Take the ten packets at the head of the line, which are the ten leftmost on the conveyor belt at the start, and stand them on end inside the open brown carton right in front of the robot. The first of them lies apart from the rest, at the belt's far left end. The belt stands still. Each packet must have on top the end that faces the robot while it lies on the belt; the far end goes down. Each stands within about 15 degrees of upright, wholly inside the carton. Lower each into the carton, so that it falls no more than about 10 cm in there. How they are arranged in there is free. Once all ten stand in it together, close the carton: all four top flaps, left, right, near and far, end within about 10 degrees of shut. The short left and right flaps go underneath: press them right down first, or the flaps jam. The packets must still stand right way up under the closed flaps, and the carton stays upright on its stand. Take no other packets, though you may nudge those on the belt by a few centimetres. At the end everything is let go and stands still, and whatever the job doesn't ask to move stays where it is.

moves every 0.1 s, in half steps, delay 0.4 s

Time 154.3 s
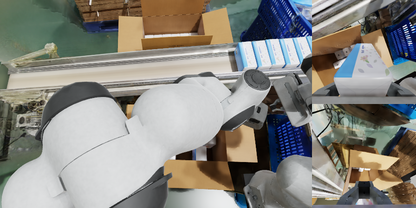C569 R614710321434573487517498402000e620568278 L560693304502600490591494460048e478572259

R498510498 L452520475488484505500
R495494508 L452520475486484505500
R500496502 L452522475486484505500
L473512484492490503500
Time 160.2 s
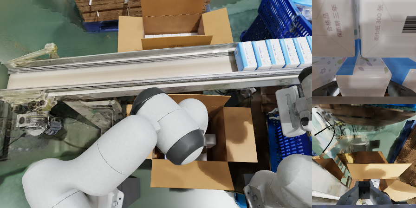C569 R617722317437577502497500400000e625572283 L530785283499592461600500496062e502630285

L499380520
L497384514
L495398510
L497396510
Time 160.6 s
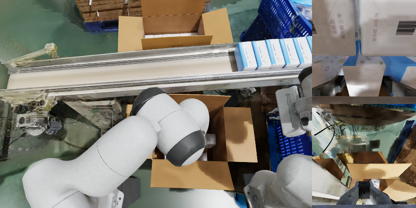C569 R617722317437577502497500400000e625572283 L530780284498592461600500496067e502626284

L495390510500500502460
L496390506500500502460
L496394502500500502460
L496394498500500500470
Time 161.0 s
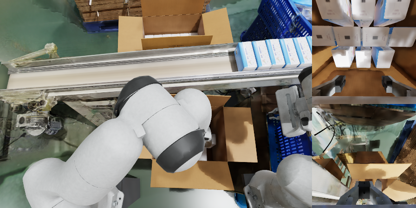C569 R617722317437577502497500400000e625572283 L531757288498592461600500496067e497604279

L496392498500500500491
L494392498
L496438500
L496484498
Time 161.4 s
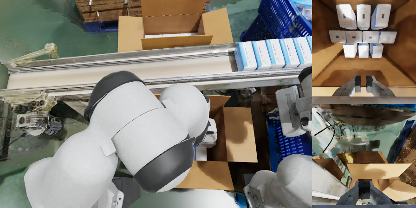C569 R617722317437577502497500400000e625572283 L531734290498592461600500496004e488586271

L496516500
L502508500
L504496500
hold
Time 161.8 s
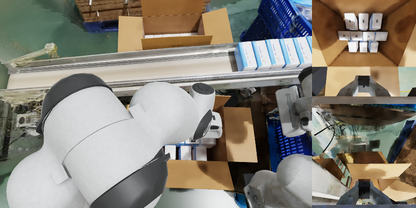C569 R617722317437577502497500400000e625572283 L530716289499592461600500496000e478574263

hold
hold
hold
R498522500 L479498511498488500500
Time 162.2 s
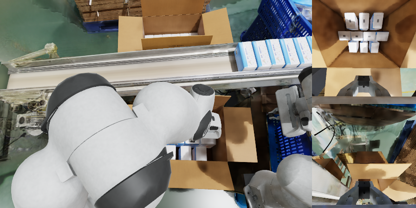C569 R617722317437577502497500400000e625573284 L530717289498592461600500496000e478575264

R496546500 L454494521496476498500
R494564500 L438490528496472496500
R496562502 L440488524496474494500
R496554504 L449492521496474496500
R496556504 L446494522496472496500
R488558503 L444492524496472496500
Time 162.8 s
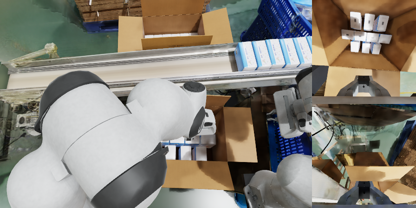C569 R616727316437577501497499400000e627576287 L524717292503591459600500508000e476574265

R482556503 L444490522496474494500
R474550502 L444490522496474496500
R470548504 L446492524496472496500
R466546504 L446492522496472496500
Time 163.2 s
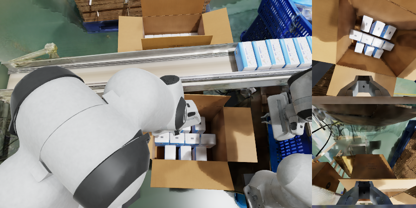C569 R615740316437577501497499400000e633587297 L511715298516590459595497531000e469570266

R466546504 L444494522496474496500
R474506502 L445498520496474496500
R482464503 L445502520496474494500
R484434499500502498500 L445508516496474494500
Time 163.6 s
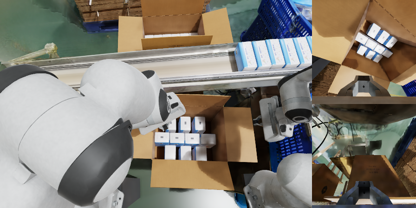C569 R609748317436577501497499400000e635594302 L501714303525588461588496548000e463569267

R479436491500502496500 L445512516496472496500
R473448484499500492500 L447518516496472496500
R475450480499500488500 L447522514496474496500
R473448480497498484500 L447526512494474496500
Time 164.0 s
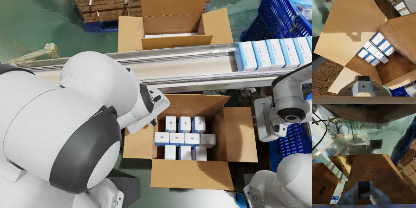C569 R605747317437578502497500400000e634595303 L489714307536587465576495565000e459568269

R469450480497496482500 L449528511496472496500
R465454480495492480500 L451534511496472494500
R463454481495492478500 L453536509496474494500
R463458480494492476500 L453538509496474494500
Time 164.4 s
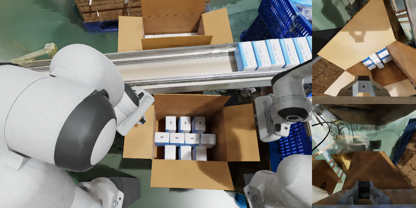C569 R600735314442582502497500400000e626582296 L478717310544585471561496579000e456569274

R461462481494490472500 L453538509498472496500
R455468483494484472500 L453538507496472496500
R451472485496480470500 L455538509496474496500
R449476485494480470500 L455538511496474494500
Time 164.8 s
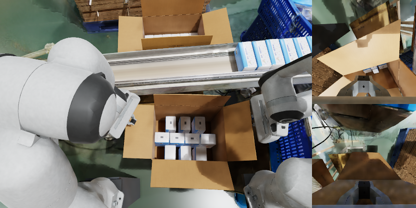C569 R594726310455589497502497400000e612572287 L467724312552582478543497590000e454574282

R449480485494480470500 L453538507498472496500
R445488488494476474500 L459544507498474496500
R445494490496472476500 L465548508498476496500
R444506494495468480500 L496554506498486496500
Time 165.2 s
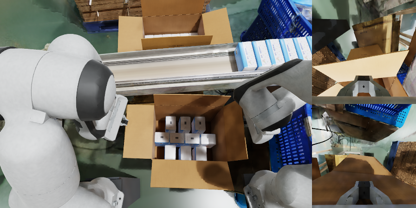C569 R584719307476596490514493401000e599566278 L457732313558581487523499597000e451580290

R448510497495466482500 L520554501
R450520501495468488500 L542552501e534548528
R452526503495470492500 L542552501e536548524
R454536505494470498500 L532508500
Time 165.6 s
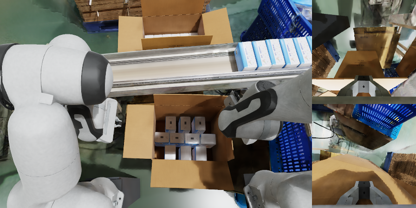C569 R573717305496599484531486406000e590564272 L449741314561579497505500600000e448588299

R456540505496468502500 L524462502
R460546505496470504500 L516430499500500502500
R462550503496474504500 L521434491500500506500
R466554502496480504500 L525448486499502510500
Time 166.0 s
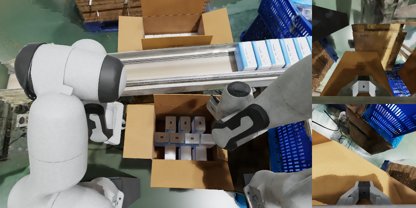C569 R562721304507598482552481416000e583567276 L456751314561579497504501600000e453596303

R470556504498484504500 L527448484499500510500
R480550503500490502500 L529446484499502516500
R484540503500494500500 L529450484499506522500
R490532503 L537452484498510526500
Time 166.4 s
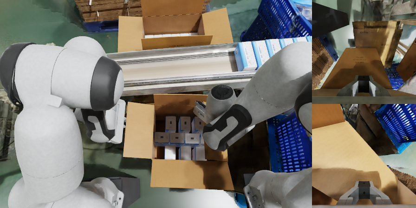C569 R553731304509598480569480431000e575576286 L461738313558581497505500600000e454585294

R494528504 L539454485498510526500
R500520504 L535460484498510528500
R500508502 L535464484498514530500
R504478502 L543472487498518532500
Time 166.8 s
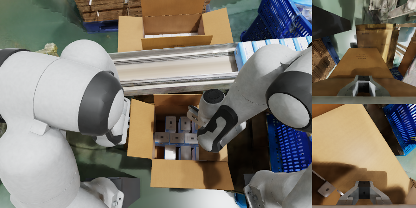C569 R549738304508598480573480435000e570583292 L466729311548588496507501600000e457576283

R508452501 L547474489500518532500
R514436499 L549480489500518532500
R514438499 L547482489500520532500
R514446505498498500500 L547490491498524530500
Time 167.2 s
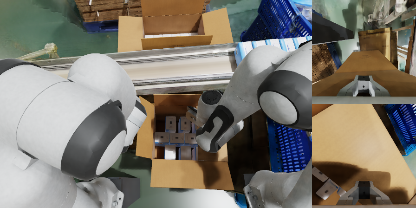C569 R549741305508598480573481435000e569584293 L474721308528596492516503599000e461570271

R513446509498494502500 L549496493498528526500
R515444513500490504500 L552504495498530524500
R515446513500488504500 L548512499499530522500
R515448515498488504500 L548520499499530518500
